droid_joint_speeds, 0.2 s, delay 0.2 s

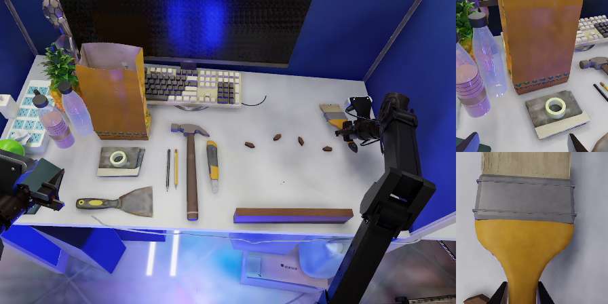R joints -27 137 122 -49 -21 -29, 532 -500 61, 51 14 -85, 15 -99 -8, 21. L joints 16 57 35 -2 33 14, 335 299 201, 88 -33 -34, -35 -94 0, 61. Camera 0 -5 846, 50 -12 -86, -7 -99 10

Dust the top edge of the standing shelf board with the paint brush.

[0.32, 0.04, 0.54, -1.05, 0.60, 1.23, 1.00, 0.00, 0.00, 0.00, 0.00, 0.00, 0.00, 0.30]
